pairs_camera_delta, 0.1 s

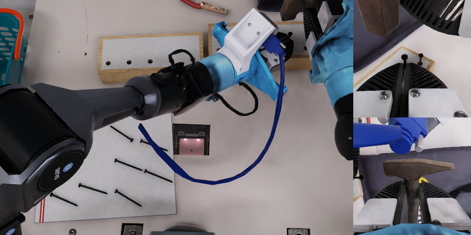R 217 -184 633, -9 -86 50, 1 -50 -87, 19. L 188 -131 717, 78 -37 51, 58 75 -33, 2. Camera 708, -7 -37 -93

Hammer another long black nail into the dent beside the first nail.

R: position x=+9 y=+24 z=+35 rotation rx=-3.6 ry=+0.2 rz=+0.4 grip=-19 | L: position x=+0 y=+0 z=+2 rotation rx=+0.1 ry=-0.2 rz=+0.1 grip=-2
